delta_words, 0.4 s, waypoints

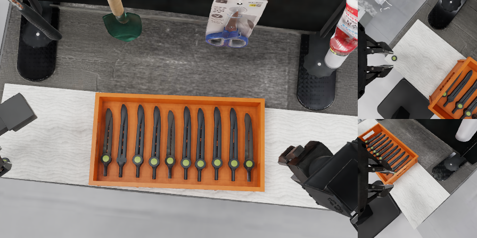R 197 826 91, -17 97 19, 66 25 -71, 31. L -335 882 111, 1 100 3, 57 2 -82, 30. Camera 950, 0 98 21, 100 0 0

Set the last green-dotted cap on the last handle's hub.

R right 0 tipaway 0 L left 8 down 8 tipnear 1 cw 2 tipleft 1 open 2
